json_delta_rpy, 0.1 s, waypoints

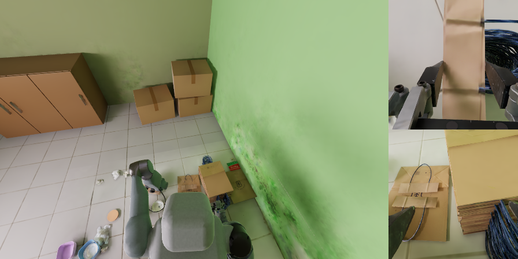R 305 -200 249, 81 13 -57, 15 -99 -2, 101. L 460 344 132, 24 43 -87, 97 -17 18, 47. Camera -73 -1 1545, 66 -4 -75, -4 -100 3

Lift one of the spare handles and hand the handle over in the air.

{"right": {"grip": 0.97}, "left": {"position": {"x": 1.5, "y": -1.3, "z": 1.5}, "rotation": {"roll": 0.1, "pitch": 0.3, "yaw": 0.4}, "grip": 0.39}}
